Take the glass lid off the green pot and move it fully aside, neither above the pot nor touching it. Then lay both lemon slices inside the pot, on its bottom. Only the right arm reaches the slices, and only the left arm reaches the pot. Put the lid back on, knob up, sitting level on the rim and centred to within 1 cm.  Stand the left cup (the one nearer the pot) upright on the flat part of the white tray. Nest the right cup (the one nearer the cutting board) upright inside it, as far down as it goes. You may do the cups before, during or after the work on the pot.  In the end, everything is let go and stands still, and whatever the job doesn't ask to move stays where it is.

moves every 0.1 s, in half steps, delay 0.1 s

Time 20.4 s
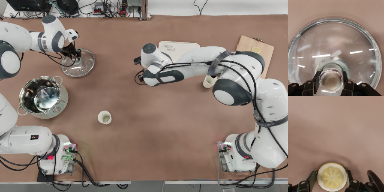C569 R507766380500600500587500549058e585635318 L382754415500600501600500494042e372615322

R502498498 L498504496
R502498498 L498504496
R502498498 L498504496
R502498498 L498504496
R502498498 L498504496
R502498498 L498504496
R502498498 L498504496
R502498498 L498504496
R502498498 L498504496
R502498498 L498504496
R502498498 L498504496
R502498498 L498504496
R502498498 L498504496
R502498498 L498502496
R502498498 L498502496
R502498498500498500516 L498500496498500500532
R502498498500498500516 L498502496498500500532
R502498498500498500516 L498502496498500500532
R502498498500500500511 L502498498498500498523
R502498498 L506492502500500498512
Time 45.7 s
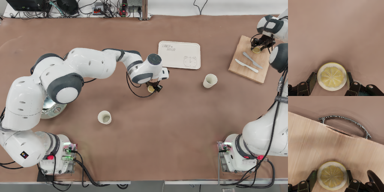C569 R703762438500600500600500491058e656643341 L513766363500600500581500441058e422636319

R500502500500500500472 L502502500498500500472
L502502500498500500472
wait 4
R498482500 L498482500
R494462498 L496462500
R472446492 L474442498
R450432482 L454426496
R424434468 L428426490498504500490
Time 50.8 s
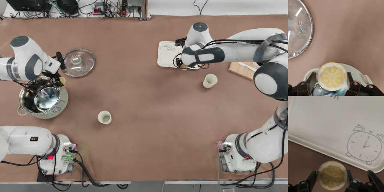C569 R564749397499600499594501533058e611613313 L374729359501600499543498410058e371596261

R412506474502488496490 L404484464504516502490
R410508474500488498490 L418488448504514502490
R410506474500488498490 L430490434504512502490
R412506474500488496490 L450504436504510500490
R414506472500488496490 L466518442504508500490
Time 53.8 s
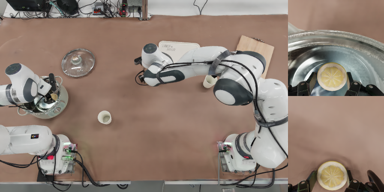C569 R508766379500600499588500548058e585634317 L354755344500600500535500406058e367596278

R498496498 L500502502
R498496498
R498496498
R498496498
hold
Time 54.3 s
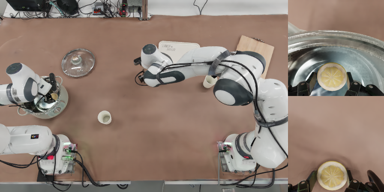C569 R508766379501600500587499549058e585634317 L354756344500600499534499406058e367596280

hold
hold
hold
hold
hold
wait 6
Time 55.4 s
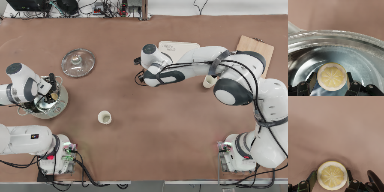C569 R507766379501600500587499549058e585634317 L354756344500600499535499406058e367596280

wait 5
R502498500500500500516 L502498498502500500516
R502498500500500500516 L502498498502500500516
R502498500500500500516 L502498496500500500516
R502498500500500500511 L500500496500500500510
hold
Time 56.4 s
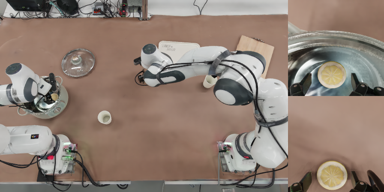C569 R508766379501600500587499549074e585634317 L354756344500600500535500406074e367596279

hold
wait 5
R502482498 L498482502
R502464498 L498464500
R514440494 L500436500
R526424490 L500414500
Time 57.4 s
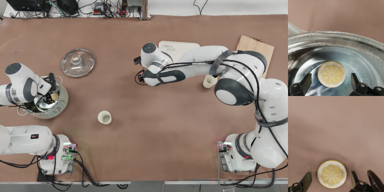C569 R508763380501600500587499549074e586632317 L355754344501600500535500406074e367596276

R548422482 L504398502
R566428474498498502500 L508390504
R582442466496494504500 L520394508
R590452462496490504500 L530402510
R592462460496486506500 L550418514
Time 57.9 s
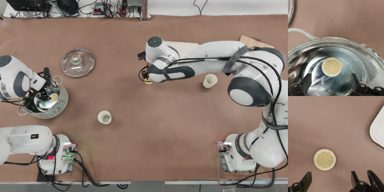C569 R516750378501600500587499549074e593622313 L357738344502600500534500406074e369597255

R588468460496486510500 L568432520498494504500
R586472460494484512500 L586450524498490502500
R584472460494486512500 L594464526498488502500
R582472460494486514500 L598478528496486500500
R580470462494488514500 L598488526496484500500
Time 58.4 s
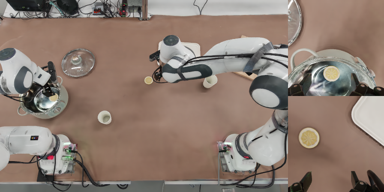C569 R534745373501600498582500557074e604611307 L369728347500600502536502407074e371600244

R580470460494488514500 L598492528494484500500
R580472462494488514500 L600498530494484502500
R578472464496488514500 L602502532492484502500
R578474466496488514500 L604508534492484500500
R578474466496488516500 L608512536490484500500
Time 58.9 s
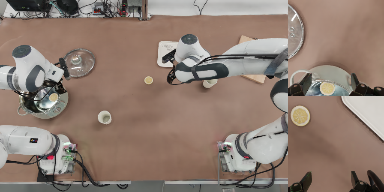C569 R551741368499600494577505563074e614604299 L385725350500600504543503410074e371599246

R578474466498488516500 L608514536492484500500
R578476468498488516500 L610518538492482500500
R578476470498488514500 L614520538492482498500
R578476472498488514500 L616522540494484498500
R578476472498488514500 L616526540494484498500
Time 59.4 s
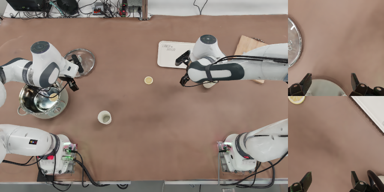C569 R568738362496599490571510570074e622599290 L401725353499600503551503414074e373597255

R578476472498488514500 L618528538494484498500
R578474472498490514500 L618530536492482498500
R568474474498492514500 L620532536492482498500
R560474476500494512500 L620534536494484498500
R544478480500496512500 L618536536494484498500
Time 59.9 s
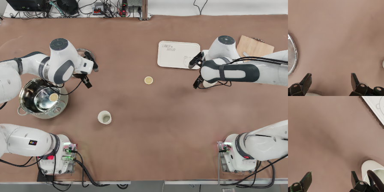C569 R586736357494599487565513575074e628597281 L420727358500600502559502419074e378596267

R530480484500498512500 L616538536494484500500
R512484492500500512500 L614540536494486500500
R500486498502500512500 L614540538496486502500
R492486502502502510500 L614542538496486502500
R488488502502502510500 L614544538496486502500
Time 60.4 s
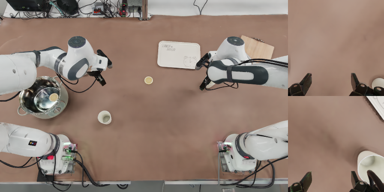C569 R591735355494599487564514575074e631596276 L436730361501600501566500425074e382597279

R488488504502502510500 L614546538496486502500
R488488504502502510500 L614546538496486502500
R490488504502500510500 L614548536496486502500
R492492504502500508500 L614548536496486502500
R496496502 L614548534496486502500
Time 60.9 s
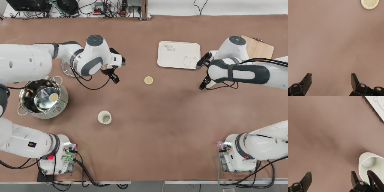C569 R590733355490599487564516575074e631596276 L453733366502600501572500430074e387600292

L612548534496486504500
R496502500 L610550532496484504500
R496504500 L608550532496484506500
R496502500 L606552534496484506500
R496502502 L604554536498484506500
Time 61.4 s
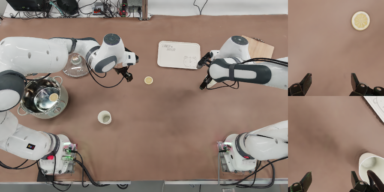C569 R590733355489599488564517575074e632596275 L471736369503600501577498436074e393606303

L604556538498484506500
L602558538498484508500
L602560536498484508500
L600560536498484508500
L576556532500488508500
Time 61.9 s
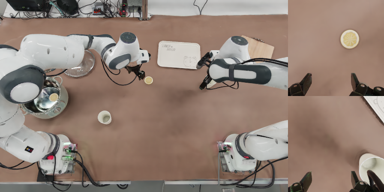C569 R590733355489599488564516575074e632596275 L490740374503600500583497444074e402615312

L566556530500490508500
L558556528500490508500
L554554528500490508500
L542550524502492508500
L536552522502494508500
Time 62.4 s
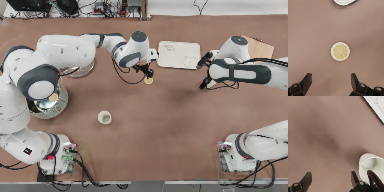C569 R590733355489599488564516575074e632596275 L499742376504600499585496447074e408622317

L530552518502494510500
L528552518502494510500
L526552516502496510500
L524550516502496508500
L520552516502496508500
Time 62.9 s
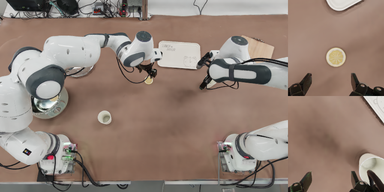C569 R590733355489599488564516575074e632596275 L504744377504600499585496447074e412625319

L518556516502496508500
L516556514502496510500
L512554512502496510500
L510550510502496510500
L506546510502496510500
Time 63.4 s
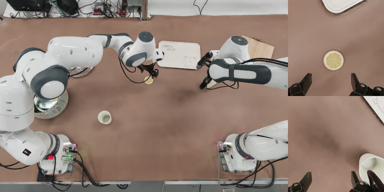C569 R590733355489599488564516575074e632596275 L507745378504600499585496447074e413628320

L504544510502496510500
L502542510502494510500
L502544510504496508500
L506542508502496506500
L506534504
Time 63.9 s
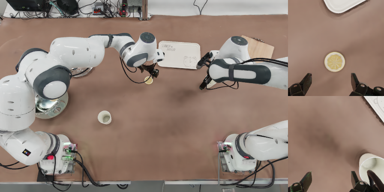C569 R590733355489599488564517575074e632596275 L507748379501600500586499448074e414630320

L504522504
L502508504
L498496502
L496490500
L496490498
